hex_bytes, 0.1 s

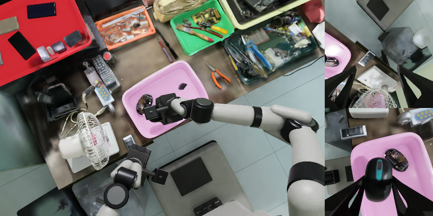R -13 1023 115, -47 87 -13, -29 -2 96, 55. L -92 959 -75, 2 100 -2, -33 -2 -94, 89. Camera 1102, 0 99 13, 100 0 0

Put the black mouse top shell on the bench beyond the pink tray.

800800800800800800939800800800800800800002
